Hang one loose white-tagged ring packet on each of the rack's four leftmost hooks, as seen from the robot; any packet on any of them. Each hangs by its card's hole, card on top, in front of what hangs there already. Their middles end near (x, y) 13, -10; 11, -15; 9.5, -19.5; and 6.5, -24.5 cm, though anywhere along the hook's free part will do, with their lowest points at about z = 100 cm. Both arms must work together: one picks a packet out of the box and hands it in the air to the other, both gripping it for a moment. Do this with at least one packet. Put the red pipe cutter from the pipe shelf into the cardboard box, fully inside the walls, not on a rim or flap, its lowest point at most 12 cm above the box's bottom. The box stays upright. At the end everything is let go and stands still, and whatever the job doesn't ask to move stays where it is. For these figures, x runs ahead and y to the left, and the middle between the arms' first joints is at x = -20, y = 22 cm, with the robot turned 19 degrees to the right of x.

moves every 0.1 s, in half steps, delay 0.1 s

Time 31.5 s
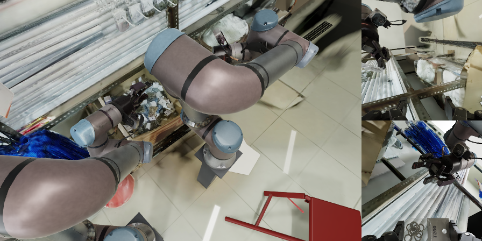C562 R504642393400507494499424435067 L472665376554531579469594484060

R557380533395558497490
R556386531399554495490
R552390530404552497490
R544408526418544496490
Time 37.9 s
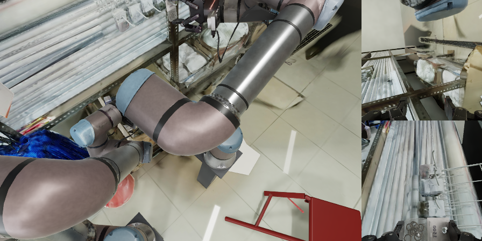C562 R494606412407522530483403519067 L471665376554531579469594484060

R496502504
hold
hold
hold
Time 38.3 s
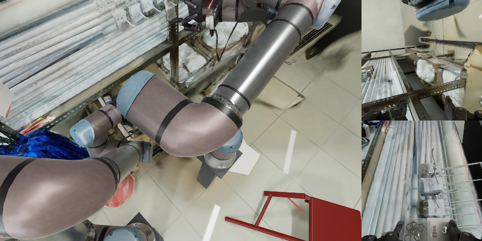C562 R493606412407522530483403519067 L471665376554531579469594484060

R500500500500500500521 L500500500500500500485
R501500499500500500521 L500500500500500500485
R510500490500500500521 L500500500500500500485
R519500480500500500521
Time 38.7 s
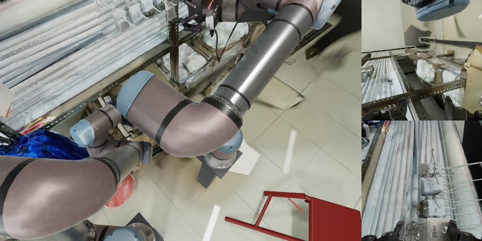C562 R493606412407522530483403520069 L471665376554531579469594484055

R541500454500500500517 L500500500500500500494
R562500429
R591508413 L502514504494500506500
R617516404 L503528511490500510500
